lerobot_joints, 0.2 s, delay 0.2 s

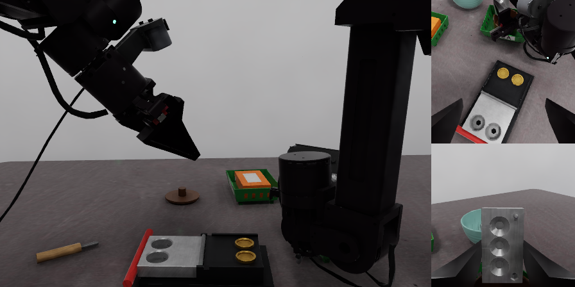R joints 39 113 24 83 72 7, 343 -233 91, 84 -54 -5, -54 -84 -1, 40. L joints -42 80 67 -38 18 22, 247 19 193, 24 -64 -73, -94 -35 1, 83. Camera -224 4 307, 97 -7 -23, -7 -100 0
{"right_j1.pos": 39.5, "right_j2.pos": 113.0, "right_j3.pos": 24.3, "right_j4.pos": 82.9, "right_j5.pos": 72.0, "right_j6.pos": 7.0, "right_grip.pos": 44, "left_j1.pos": -41.8, "left_j2.pos": 79.6, "left_j3.pos": 67.2, "left_j4.pos": -37.6, "left_j5.pos": 18.1, "left_j6.pos": 21.7, "left_grip.pos": 91}

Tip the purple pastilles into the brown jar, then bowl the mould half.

{"right_j1.pos": 39.4, "right_j2.pos": 113.0, "right_j3.pos": 24.1, "right_j4.pos": 82.9, "right_j5.pos": 71.0, "right_j6.pos": 6.7, "right_grip.pos": 31, "left_j1.pos": -41.8, "left_j2.pos": 79.6, "left_j3.pos": 67.2, "left_j4.pos": -37.6, "left_j5.pos": 18.1, "left_j6.pos": 21.7, "left_grip.pos": 91}
